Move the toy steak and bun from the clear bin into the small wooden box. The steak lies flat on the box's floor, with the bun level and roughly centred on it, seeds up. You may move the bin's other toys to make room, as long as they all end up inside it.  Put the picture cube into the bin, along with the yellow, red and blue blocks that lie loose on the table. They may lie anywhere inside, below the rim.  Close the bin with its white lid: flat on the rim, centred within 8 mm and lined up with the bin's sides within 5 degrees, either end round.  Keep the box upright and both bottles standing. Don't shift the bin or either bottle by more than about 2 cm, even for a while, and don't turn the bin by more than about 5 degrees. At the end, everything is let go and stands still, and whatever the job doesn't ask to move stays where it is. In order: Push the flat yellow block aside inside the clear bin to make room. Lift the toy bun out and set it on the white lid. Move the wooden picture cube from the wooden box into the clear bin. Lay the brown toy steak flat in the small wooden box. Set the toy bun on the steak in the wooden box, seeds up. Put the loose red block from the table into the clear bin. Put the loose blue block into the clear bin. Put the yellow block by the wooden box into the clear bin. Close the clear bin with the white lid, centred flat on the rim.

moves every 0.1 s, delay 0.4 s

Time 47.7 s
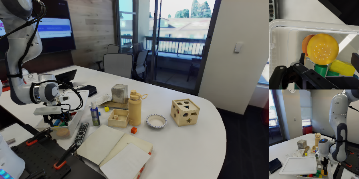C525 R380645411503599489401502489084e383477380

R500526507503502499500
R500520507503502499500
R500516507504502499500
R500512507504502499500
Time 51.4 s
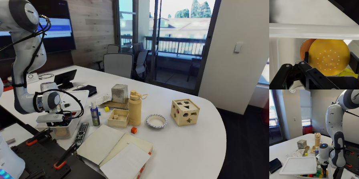C525 R381657412503600491400503493072e381488387

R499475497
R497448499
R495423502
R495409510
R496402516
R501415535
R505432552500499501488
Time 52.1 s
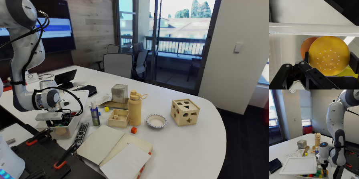C525 R381652412504599490400503493072e381483383

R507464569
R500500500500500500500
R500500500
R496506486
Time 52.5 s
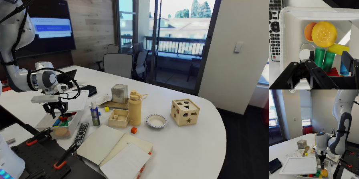C525 R380627419504599491400504494053e384465368

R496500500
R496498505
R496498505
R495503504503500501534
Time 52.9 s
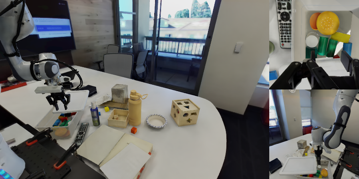C525 R382620425505599489400504494052e386462363

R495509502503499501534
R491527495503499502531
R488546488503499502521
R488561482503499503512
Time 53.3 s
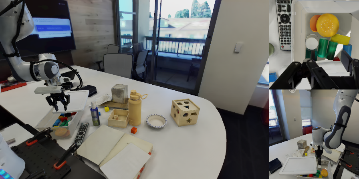C525 R383620424505599489400504494053e386462363

R489569480503499503500
R492561481502499503500
R494551484
R497534493
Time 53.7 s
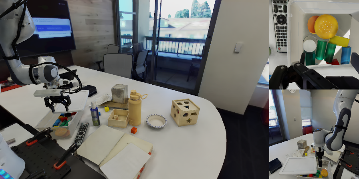C525 R381625422503599491400503493084e386464366

R498520500
R499510505503499500500
R499506507503499499500
R500505507503499499500
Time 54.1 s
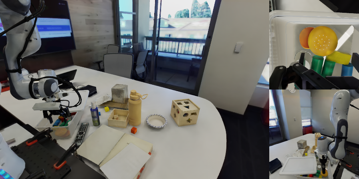C525 R378641414500600490400500493085e385473376

R500506506
R499506505
R499506503
R500504502
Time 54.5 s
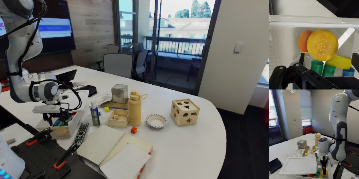C525 R378643414500600491400499493085e385476378

R500503502
R500501502
hold
hold
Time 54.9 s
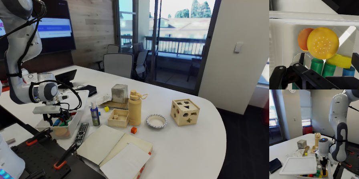C525 R378644414501600493400500492085e384476379

hold
hold
hold
hold
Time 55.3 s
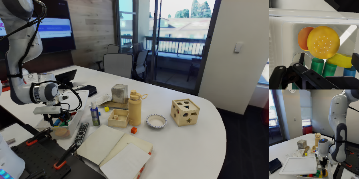C525 R378645415501600493400500492085e384477380

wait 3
R501501497498495501500
R503504495497490502500
R504514495497491502500
R505523494497493502500
R504527495498495501500
R502528497499496501500
R502525499500497501500
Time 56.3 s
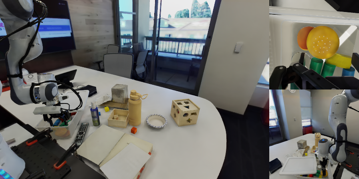C525 R378645415501600493401500489085e384478380

R503521500500497501500
R503516500501497501500
R503513500501497501500
R503509501501497501500
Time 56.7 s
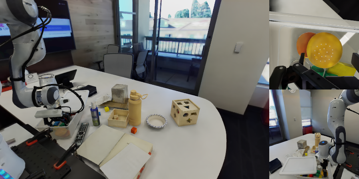C525 R378651412500600490401499486085e385482383

R503506501501497500500
R503504503501497500500
R503503503501497500500
R503502503501497500500
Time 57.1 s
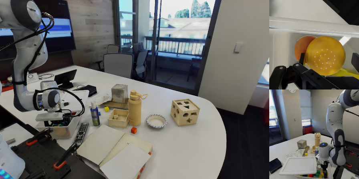C525 R378655411500599490401499486085e384486386

R503502502501497500500
R503502502
R502502501
hold
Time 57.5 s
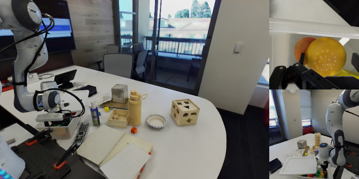C525 R378656411500600490401499486085e384487386

hold
hold
R499500500500500500466
R499499500500500500466
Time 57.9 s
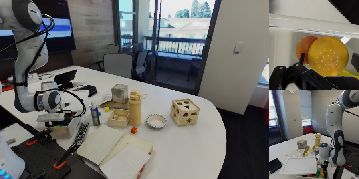C525 R379656412500600491401499484085e384487387

R500499500500500500469
R500500500500501500479
R500500500500501500480
R500500499500501500480
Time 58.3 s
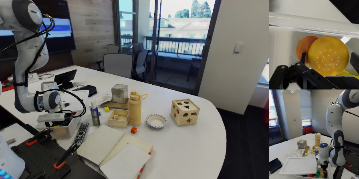C525 R379657412500600491401499483077e384487387

hold
hold
R500487498
R499474497
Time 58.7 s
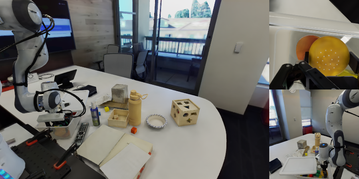C525 R379657412500600491401499483072e384487387

R499446500
R498420502
R501402513497500500490
R506393522496500500490
R515403538495499500490
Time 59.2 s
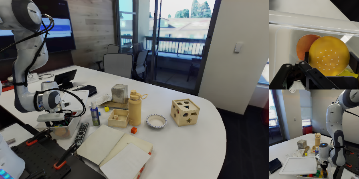C525 R379655413500600492401499484072e384485385

R521419549494499499490
R519455559493499499490
R513486565493500500490
R505514560492500500490
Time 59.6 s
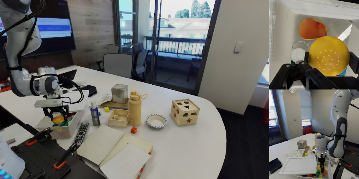C525 R378633421500600492401498484072e387471373

R501533554492500501490
R500537543493500500490
R500533534494500500490
R501523523495500499490
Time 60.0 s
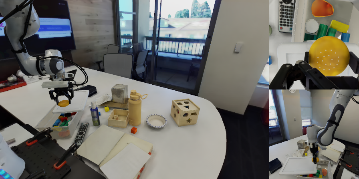C525 R382617438501599489401499483072e389465367

R503514516496500499490
R505505509496500498490
R506500504497500498490
R506497502497500498490
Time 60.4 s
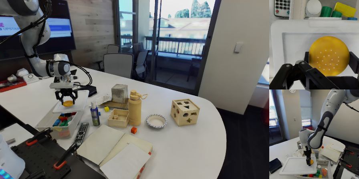C525 R381627450499599485401497484072e391476378

R506496500497500498490
R506496499497500498490
R506496499497500498490
R506496499
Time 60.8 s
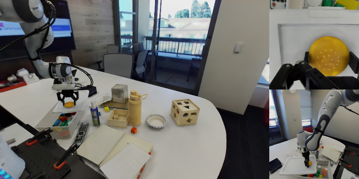C525 R381630453499599484401496484072e391480382

R505497500
R505499500
R503500499
R502500499
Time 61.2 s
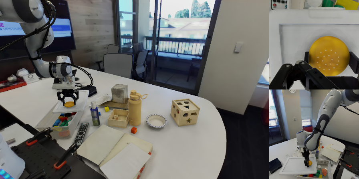C525 R381630453499598483401496484072e391480382

hold
hold
hold
R500500499500500500517
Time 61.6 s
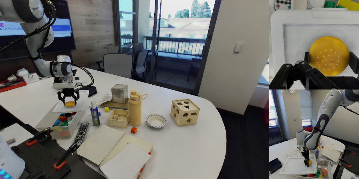C525 R382629453500598482402497483072e391480382

R500500499500500500517
R499500497500500500517
R499499495500500500508
R499488495
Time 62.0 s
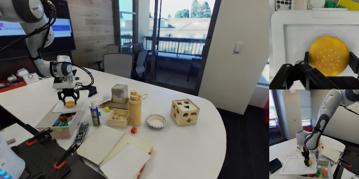C525 R382629453501598482401498483072e391480382

R500476495500501500500
R513467499502508501500
R525460503503514501500
R548472503505525502460
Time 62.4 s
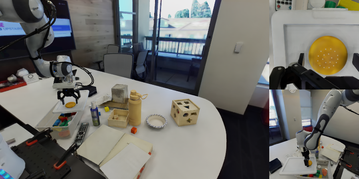C525 R382629453501598482401498484088e391480382

R564487502506534503460
R577502500507542503461
R582512503509546503472
R582518502511548503482
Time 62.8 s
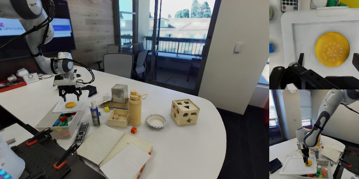C525 R387623456501599484400499492087e393478380

R581522501512549503492
R580526496512549502500
R581527491511549502500
R581527485511549501500
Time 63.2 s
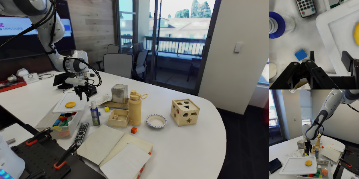C525 R412622457494599490405497532050e401477377

R581526482511549501500
R576524481510545500500
R570523481509542500500
R552519487507532500500
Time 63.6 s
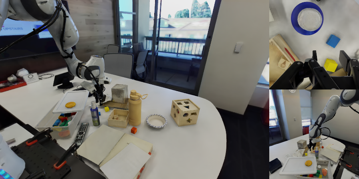C525 R438628455490599504432491573046e411480377

R537517495506524500500
R519511503505515499500
R509507507505509499500
R504503508504505499500
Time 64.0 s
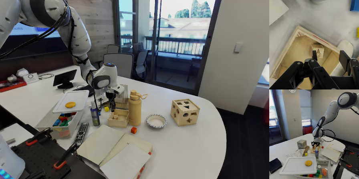C525 R461635447494599515470484594046e421485375

R503502506503503499500
R504501504503503498500
R505501503503502498500
R503502502
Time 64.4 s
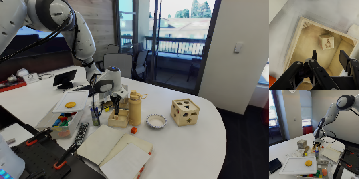C525 R467639445495598518484482597046e425488375

R502502501
hold
hold
hold
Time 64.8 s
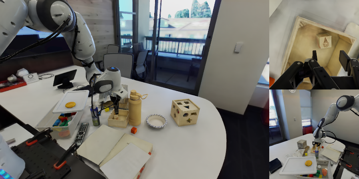C525 R467639447497598520486480597046e425489375

hold
hold
hold
hold
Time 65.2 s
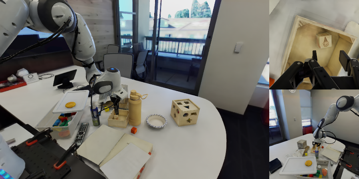C525 R468639447497598521487479597046e425489376

hold
R499507504
R498516507502500501500
R497526509
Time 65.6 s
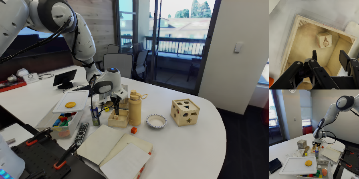C525 R468639447497598521485479597046e426489376

R498534509
R499534507
R500531507
R500524506
R500519506
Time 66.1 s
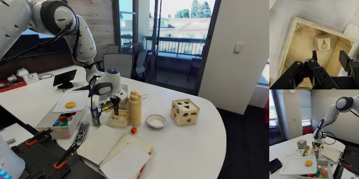C525 R467642448497597522485478596046e427492376

R500514504
R499511502
R499507501
R499504500
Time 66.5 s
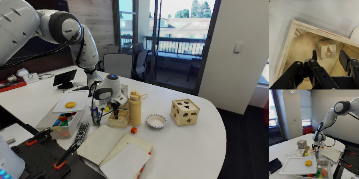C525 R466651449496597522486478596046e429499379

R500502501
hold
R500502501500500500461
R500502500500500500461
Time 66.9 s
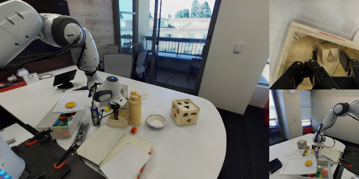C525 R465653450496597522486477596046e429501379

R499502498500500500465
R497502496500500500475
R498489493500500500476
R499477490499499500476
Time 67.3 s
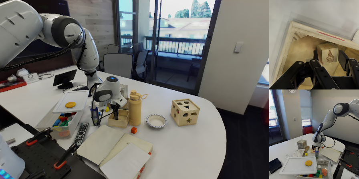C525 R466653450496597523486477596038e429501380

R495451480499497500476
R490427471498495501490
R475416456497491502490
R460414444495486504490
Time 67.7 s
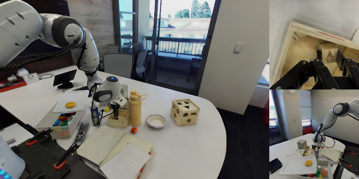C525 R466653450497597523486477596032e429500379

R439429431493481505490
R425445422492478505490
R414462419492475505490
R410473420492474504490
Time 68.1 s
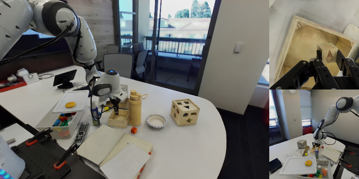C525 R466639447497597524481476595032e427489374

R407479429492474504490
R406481438493474503490
R405483453493475503490
R405484463494476502490
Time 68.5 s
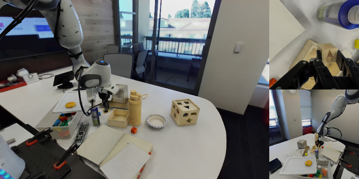C525 R447625432489598519462479590032e420471363

R405489475494478501490
R405493483494479501490
R409507488495481500490
R414520490495484500490
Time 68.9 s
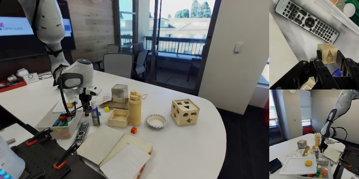C525 R419623419481598510441481579032e411463357

R428541492495488500490
R440561495496492499490
R458569497497496499490
R471571498497499499490
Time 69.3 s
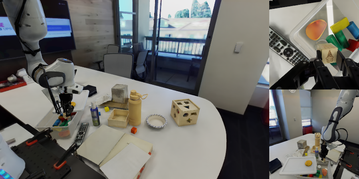C525 R390623416477597502425481564032e402462360

R484560499
R491548500
R495533499
R497523497
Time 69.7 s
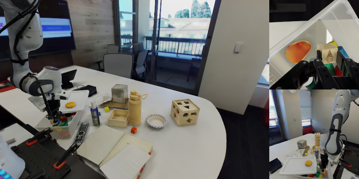C525 R370638414477597497418483555032e398473374

R498513497
R500507497
R501503499
hold
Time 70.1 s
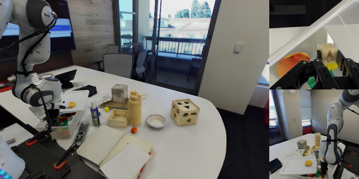C525 R367649413476597496419483556032e399484383

hold
R501501498
R501501498
R500500498
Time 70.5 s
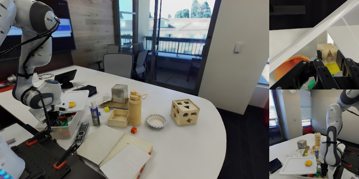C525 R367652413476597496419483556032e399487385

hold
hold
R501498499
R501498499
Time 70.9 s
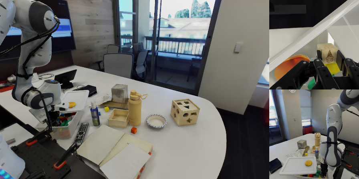C525 R367652413477597495419484556031e398487385

R501498499
R501498499500500501514
R501498499500499501509
R500498497500499501509
